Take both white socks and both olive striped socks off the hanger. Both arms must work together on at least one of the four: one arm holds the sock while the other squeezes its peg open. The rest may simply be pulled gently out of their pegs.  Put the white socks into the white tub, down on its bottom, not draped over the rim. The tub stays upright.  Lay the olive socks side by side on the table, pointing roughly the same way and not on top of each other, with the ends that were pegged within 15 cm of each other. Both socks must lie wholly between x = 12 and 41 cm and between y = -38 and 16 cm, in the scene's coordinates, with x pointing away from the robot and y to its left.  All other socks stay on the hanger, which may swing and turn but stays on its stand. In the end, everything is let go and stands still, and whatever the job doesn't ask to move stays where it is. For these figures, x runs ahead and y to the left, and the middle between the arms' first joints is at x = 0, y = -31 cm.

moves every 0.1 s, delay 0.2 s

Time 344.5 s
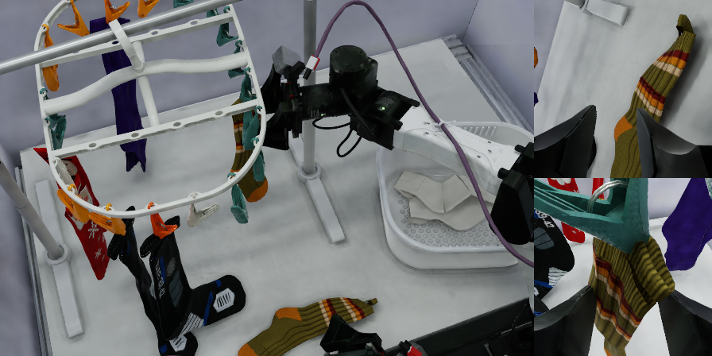C557 R488697404401506486486501599051 L536751333519527594552578467035

R500500500500500500460 L509472513495500487500
R500500500500500500486 L513456519492501480500
R500500500500500500493 L502442525491499474500
L491438526489499473500
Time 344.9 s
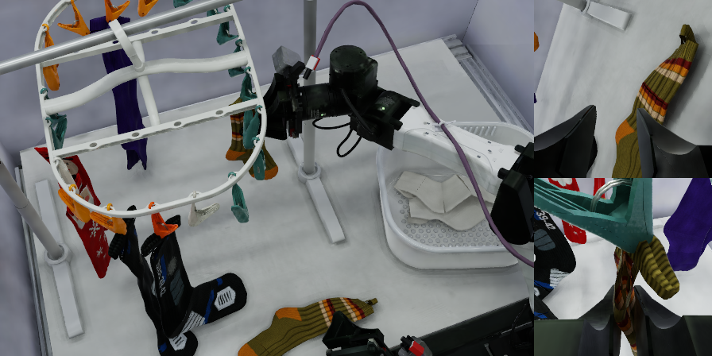C557 R488697404401506487487501599006 L538746335520527594557575466035

R500504500 L473445522489498475500
R500508500 L462452517489497478500
R500519500 L452462508491496480500
R500530500 L447468501492495482500
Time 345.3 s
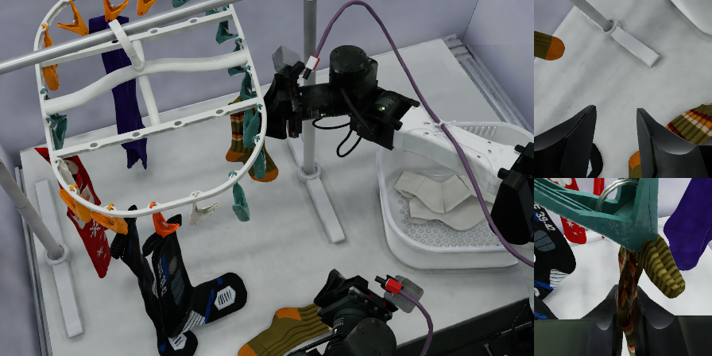C557 R488697404401506487487501599004 L532722345519524595580552470035

R501541500 L443472493494493483500
R501544499 L441474487496491483500
R501537499 L441478478498489483500
R501533499 L440481472499487484500
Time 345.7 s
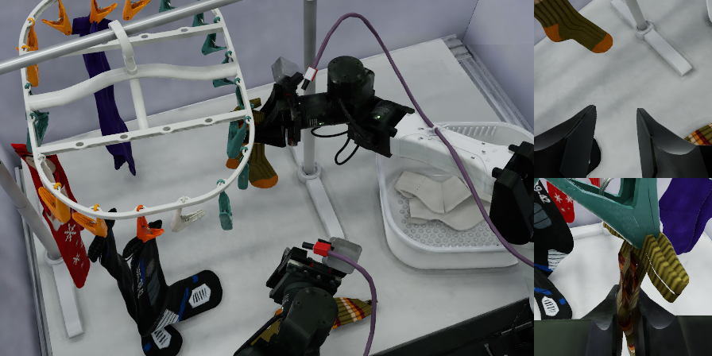C557 R488704404401506487487501599004 L512707348510523597593533483035

R501527499 L443486463501485485500
R500519500 L446490458501483486500
R500509500 L454496452503482487500
R500503500502499502496 L461498451504481488500
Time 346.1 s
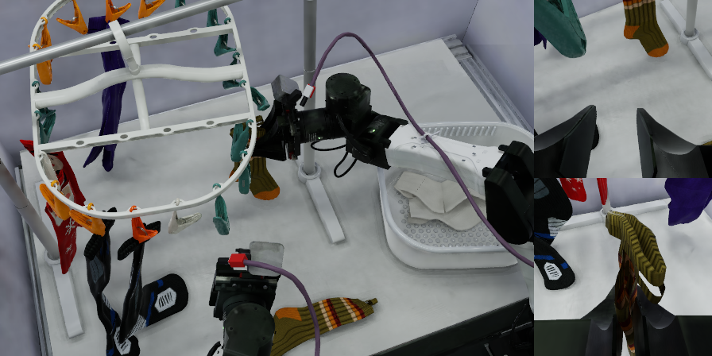C557 R488714404401508487487502599004 L488698339490518598598517507035

R500502500 L475503457504484490500
R501503500 L484505463503486492500
R501503500 L494505476502492494500
R501503500 L497504483501495496500
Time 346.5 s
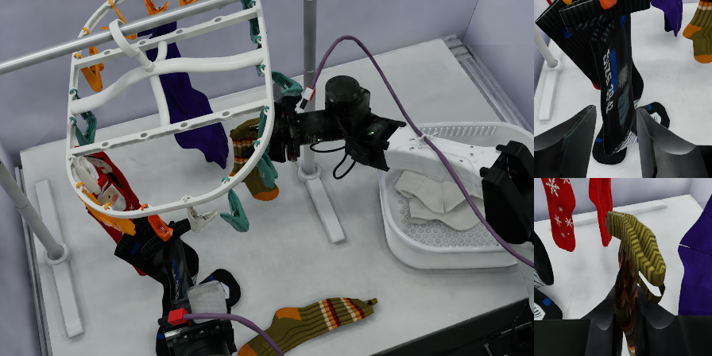C557 R488715404401507487487502599004 L473696324465514593594505535035

R501503500 L498501491501497497500
R501504500 L499500495
R501502500 L500498498
L500497499
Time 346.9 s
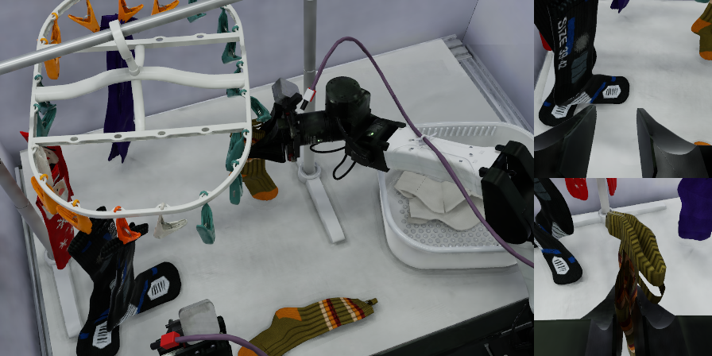C557 R488715404401506487487501599004 L472698319461516591592501539035

L500496499
L500496499
L501496500
L502496500
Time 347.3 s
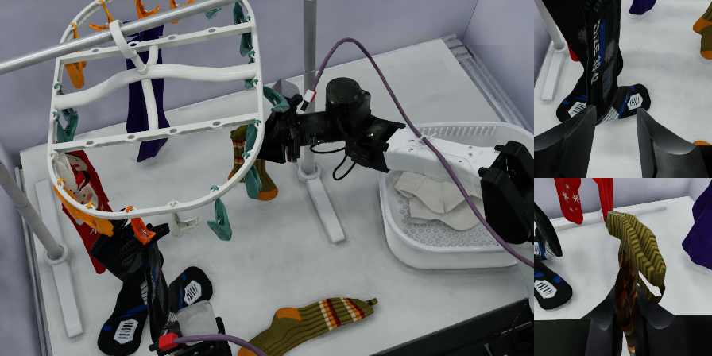C557 R488715404401506487487501599004 L471699318460517590592500540035

L502497501
L502497502
L501497501
L501497501
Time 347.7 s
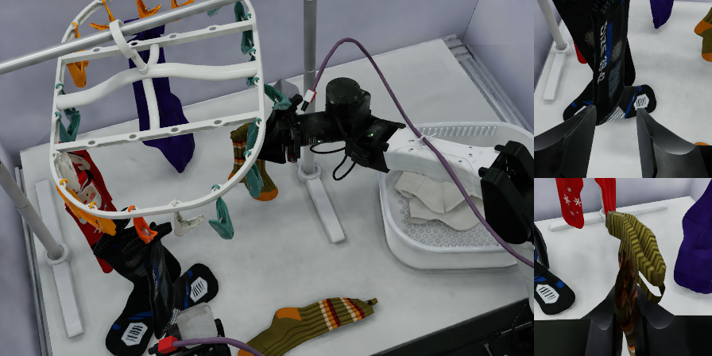C557 R488715404401506486486501599004 L471698318460516590591500541035

L500497501
L500498501
L500498501
hold
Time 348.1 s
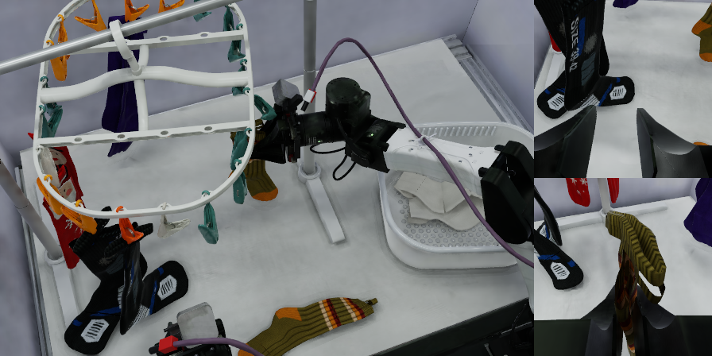C557 R488715404401506486486501599004 L472698318460516591592500540035

hold
hold
hold
hold
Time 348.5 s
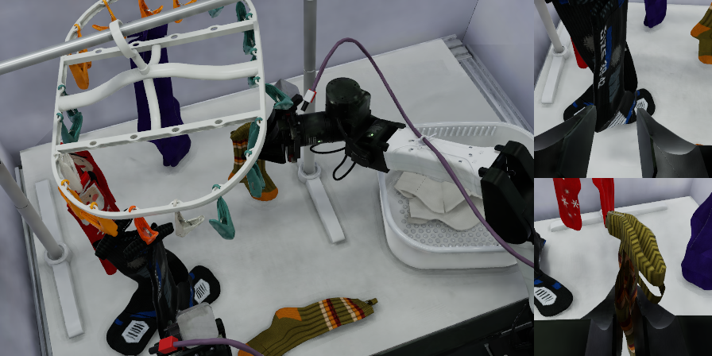C557 R488715404401506486486501599004 L472697318461515591592500540035

hold
hold
hold
hold
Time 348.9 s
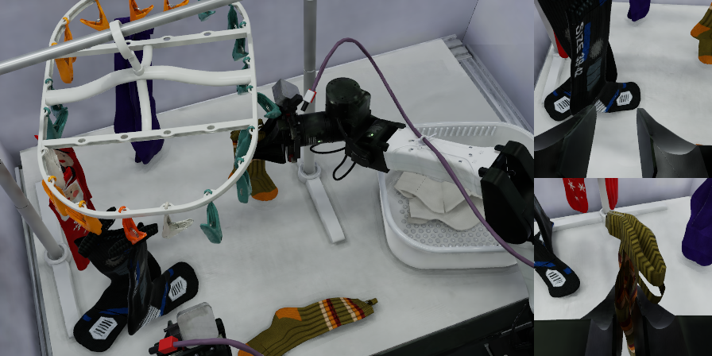C557 R488715404401506486486500599004 L472697318461515591592500540035

hold
hold
hold
hold
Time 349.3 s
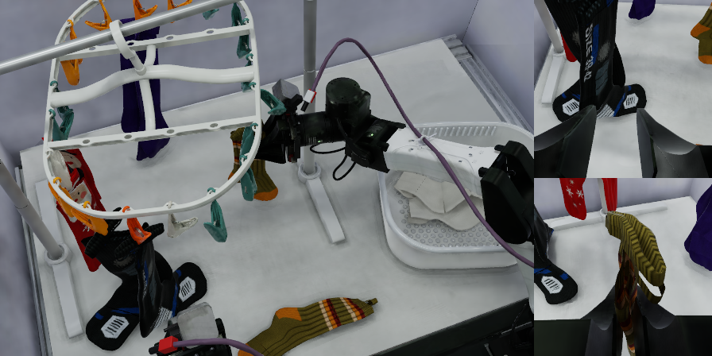C557 R488715404401506486486500599004 L472697318461515591592500540035

hold
hold
hold
hold
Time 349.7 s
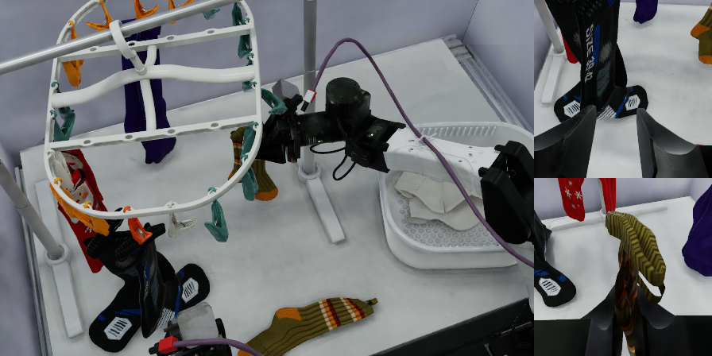C557 R488715404401506486486500599004 L472697318461515591592500540035

hold
hold
hold
hold
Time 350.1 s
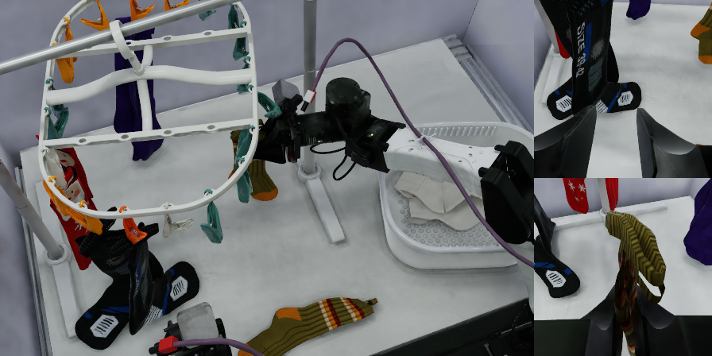C557 R488715404401506486486500599004 L472697318461515591592500540035

hold
hold
hold
hold
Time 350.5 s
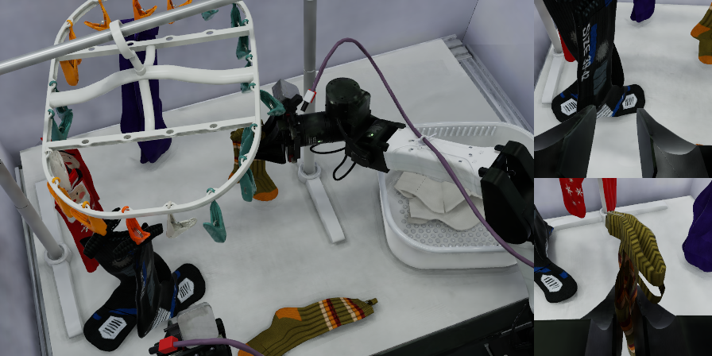C557 R488715404401506486486501599004 L472697318461515591592500540035

hold
hold
hold
hold
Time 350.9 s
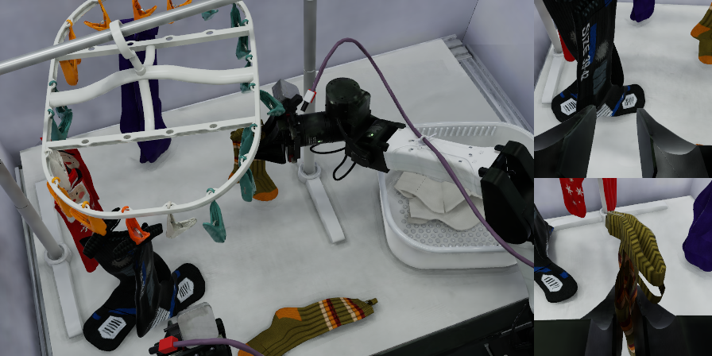C557 R488715404401506486486501599004 L472697318461515591592500540035

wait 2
R503501497499504500496
R505501493498507500496
R513499485496516501496
R519482476497523504496
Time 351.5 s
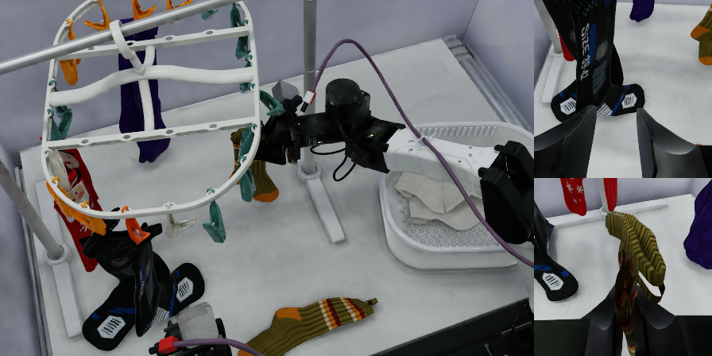C557 R489718404401508487487502599004 L472697318461515591592500540035

R525468467496532506496
R525454466498538509496
R520452472496543512496
R517459478493547513496
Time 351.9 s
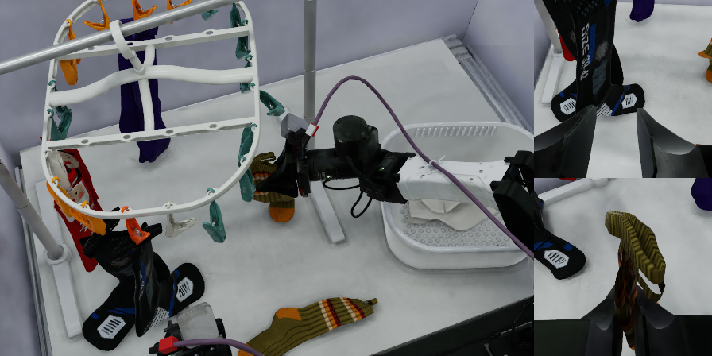C557 R496729394402518504506510599004 L472697318461515591592500540035

R508470486487548514496
R504481490483549514496
R497484494480548516496
R494488495478548518496
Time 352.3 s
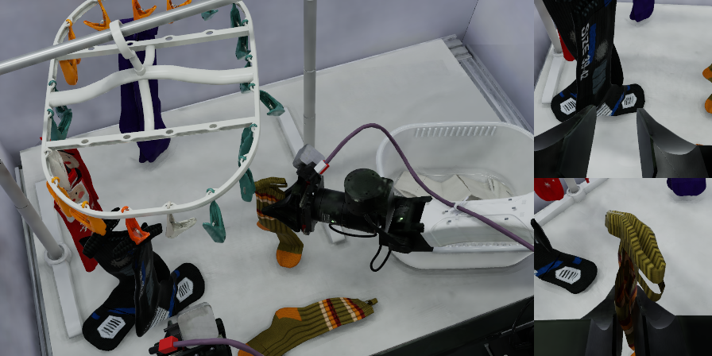C557 R499725380408517537539515591004 L472697318461515591592500540035

R488492496476548518496
R486495494475547518496
R494501492475547517496
R504507491476546516496
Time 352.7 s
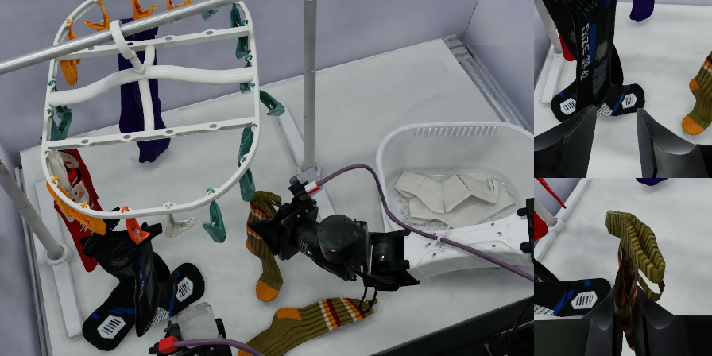C557 R495727373427519566568535565004 L472697318461515591592500540035

R530518498481541511496
R552528505486536507496
R568533512491530503496
R572532513495525502496
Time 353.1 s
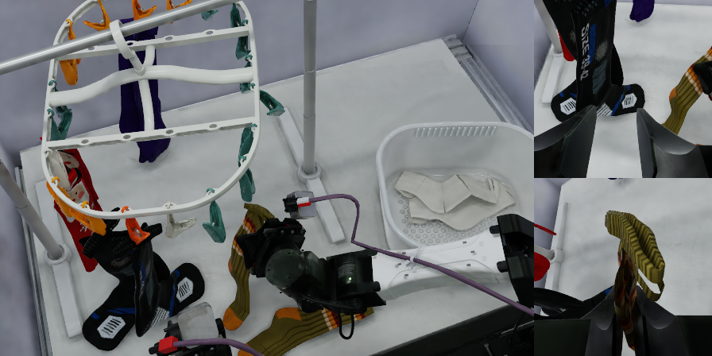C557 R494731368451529582580554528004 L472697318461515591592500540035

R569523512497520503496
R562514511499518506496
R552512510500516508496
R546515508500515508496
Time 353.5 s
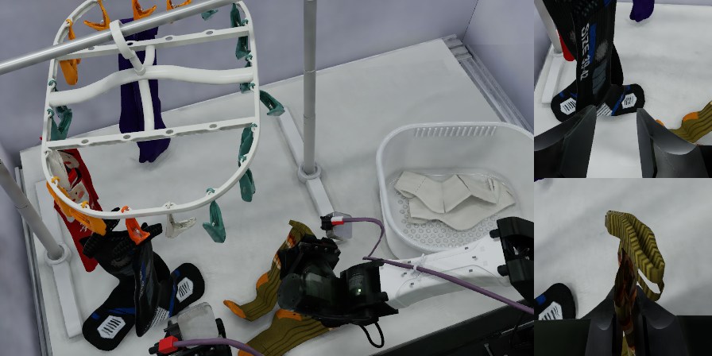C557 R513749369471539587587550507004 L472697318461515591592500540035

R538519507501513506496
R531520507501511506496
R522516506502510506496
R517517506503509505496
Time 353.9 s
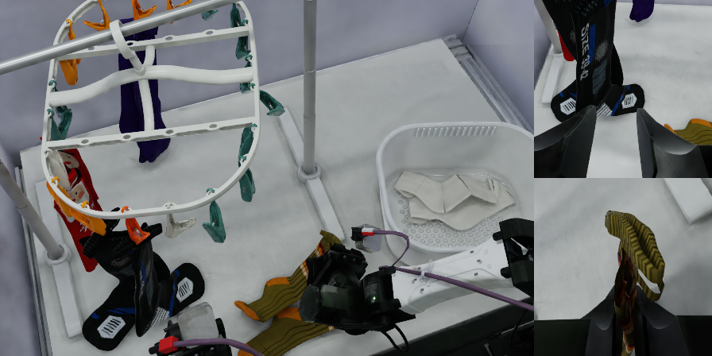C557 R527760369479543588586551496004 L472697318461515591592500540035

R511515506503507505496
R511516506504506503496
R510511506504505502496
R506504505504505503496
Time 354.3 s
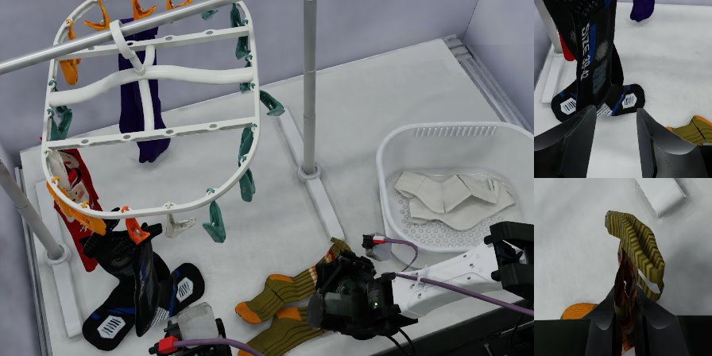C557 R531767369482544588585552491004 L472697318460515591592500540035

R503498505505504503496
R503496505505504503496
R504495506505504502496
R505495506505504501496
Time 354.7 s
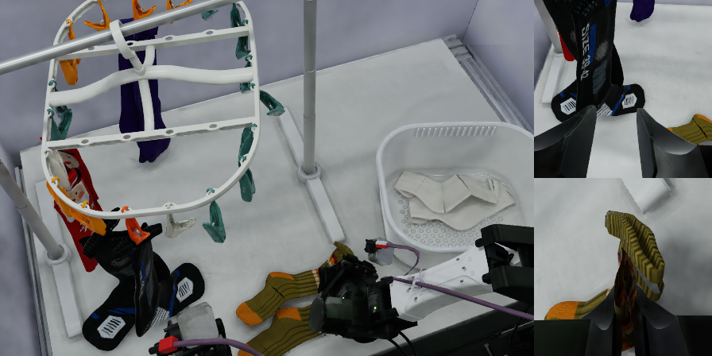C557 R532770369483545588584553489004 L472697318460515591592500540035

R505495506505503500496
R505495506505503500496
R505495505505503500496
R504496504504502500496
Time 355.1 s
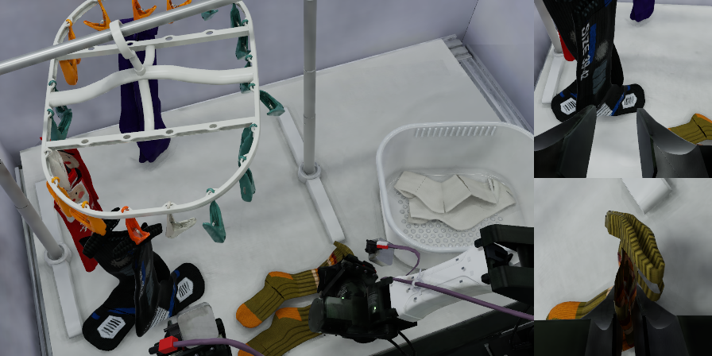C557 R532770369484544588583554488004 L472697318460515591592500540035

R503498503
R503499502
hold
hold
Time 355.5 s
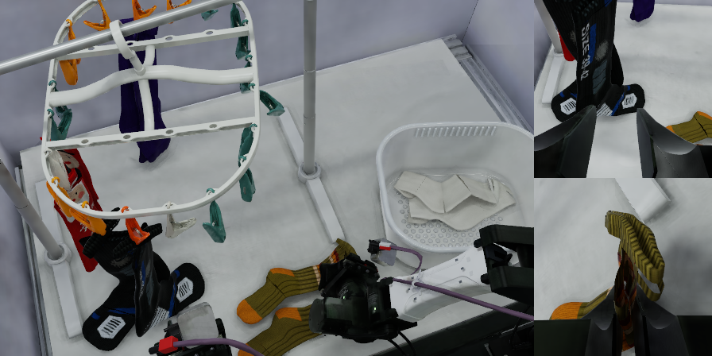C557 R533769370485540590583555489004 L472697318460515591592500540035

hold
hold
R499500499499500500531
R499500499499500500531
R499500499499500500527
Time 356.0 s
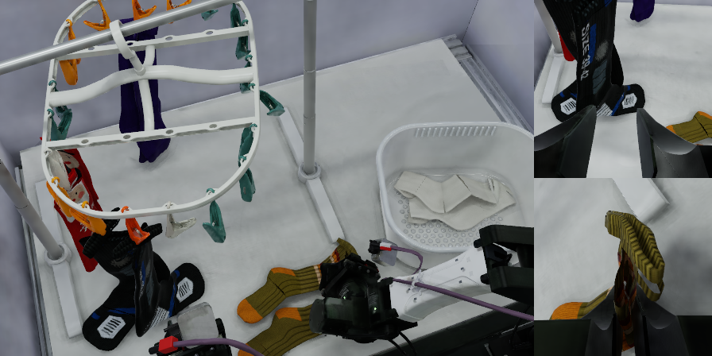C557 R533769371486540591583555489006 L472697318460515591592500540035

hold
hold
hold
R498499499
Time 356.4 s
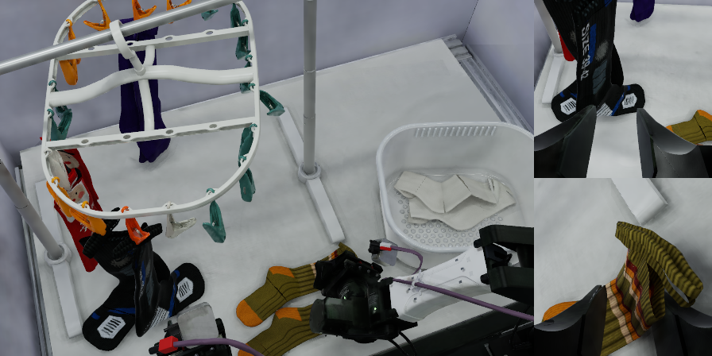C557 R534769371486540591583554489034 L472697318460515591592500540035

R497499499
R497499500
R498496496
R498494493
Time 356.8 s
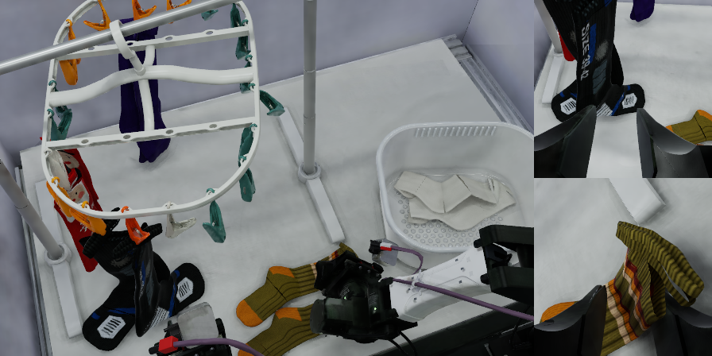C557 R534769371486540591583554489034 L472697318460515591592500540035

R499486483
R500478475
R504459474502492498500
R511443479503487494500
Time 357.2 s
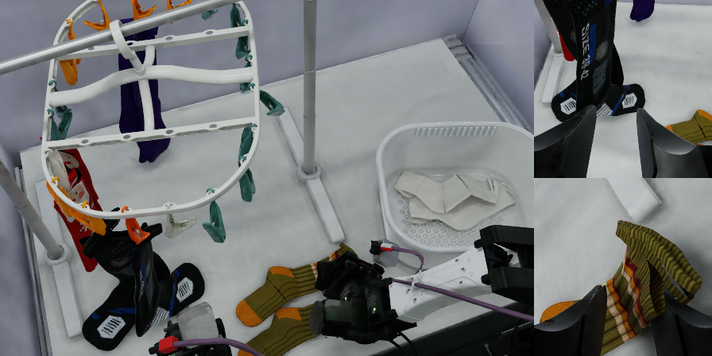C557 R534769369487541590583554488034 L472697318460515591592500540035

R517430492505481491500
R520429500507477486500
R518444503507476483500
R512458503506477482500
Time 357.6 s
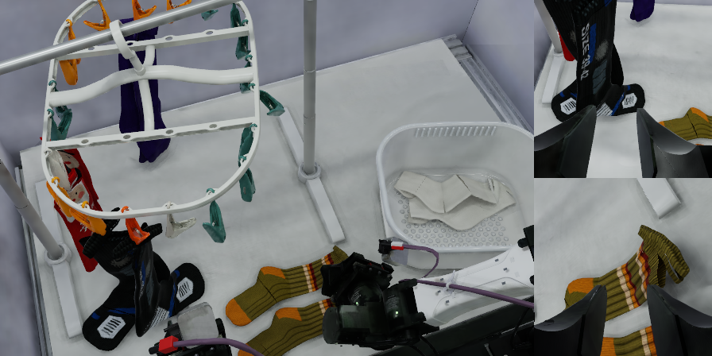C557 R536752363477539589585553498034 L472697318460515591592500540035

R507475503505481484500
R505485501504485487500
R503496499502489491500
R501500498501492494500
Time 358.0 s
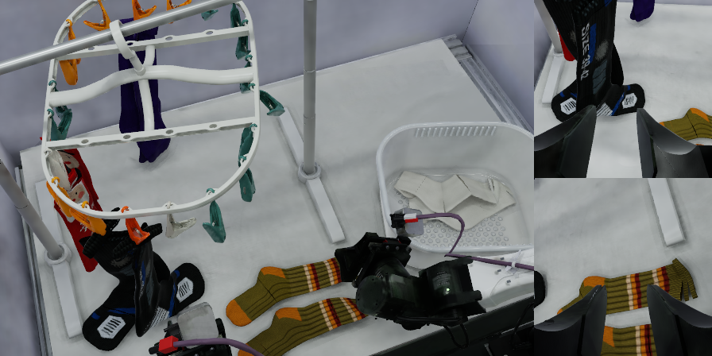C557 R540737364466538586589543517034 L472697318460515591592500540035

R500501499500495497500
R500501499500496499500
hold
hold
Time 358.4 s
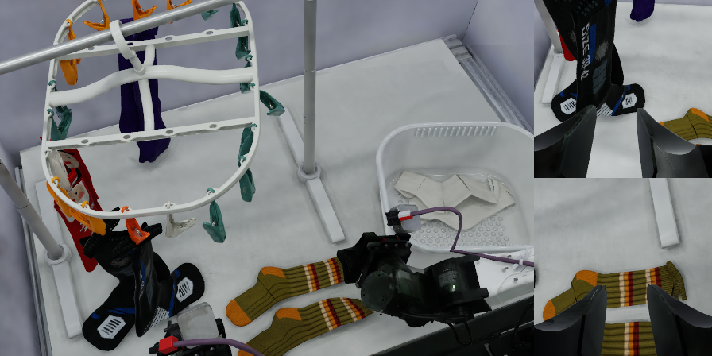C557 R540736364463539585590536523034 L472697318460515591592500540035

hold
R499497500
R499497500
hold
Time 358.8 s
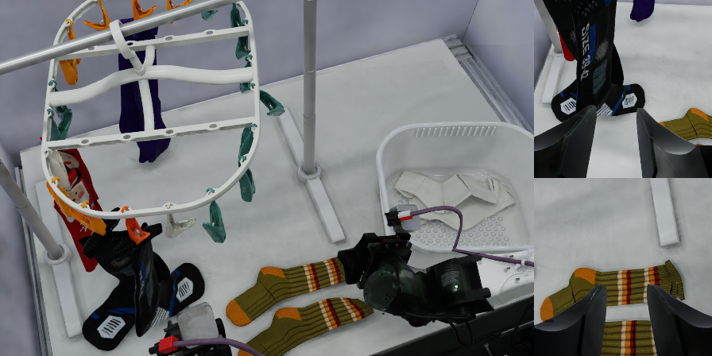C557 R540737364462539584590536525034 L472697318460515591592500540035

hold
hold
hold
hold
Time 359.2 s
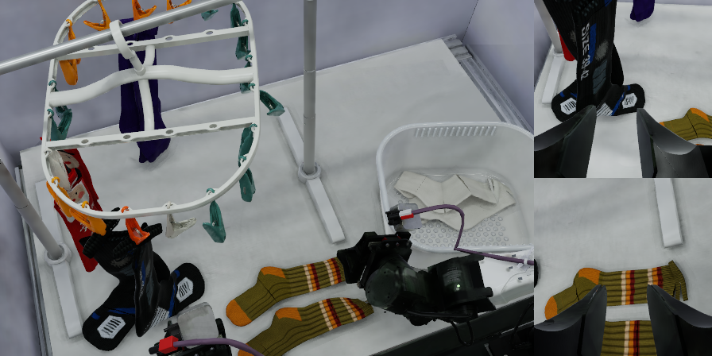C557 R540736364461539583589537525034 L472697318460515591592500540035

hold
hold
hold
hold
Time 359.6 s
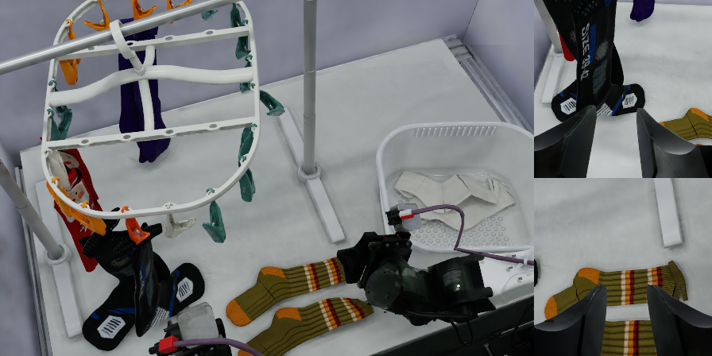C557 R540736364461539583590537525034 L472697318460515591592500540035

hold
hold
hold
hold
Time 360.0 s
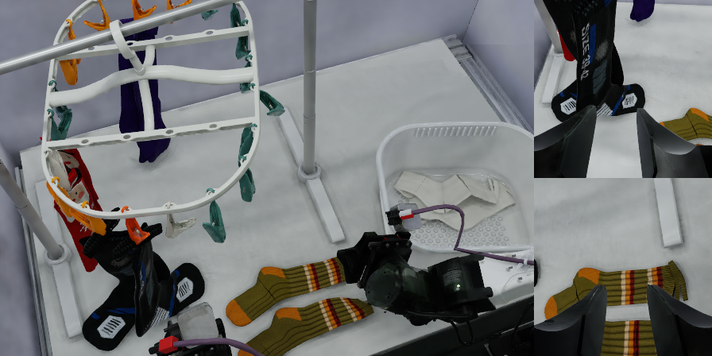C557 R540736364461539583590537525034 L472697318460515591592500540035

hold
hold
hold
hold
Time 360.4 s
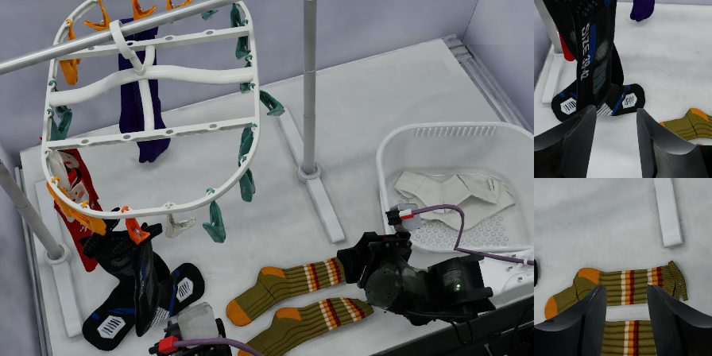C557 R540736364461539583590537525034 L472697318460515591592500540035

done
